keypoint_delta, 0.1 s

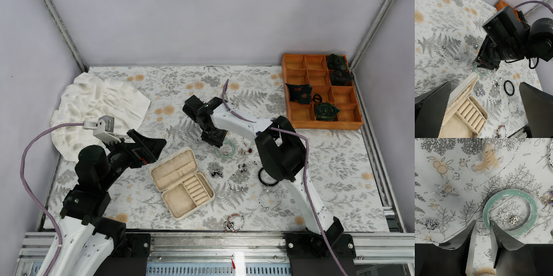R 10 942 538, 20 92 34, 88 -2 -47, 19. L -176 727 416, 45 20 87, 73 -64 -23, 92. Camera 971, -2 86 51, 100 2 0

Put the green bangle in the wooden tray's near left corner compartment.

R502509502499500502505501495 L500500500500500500500500500
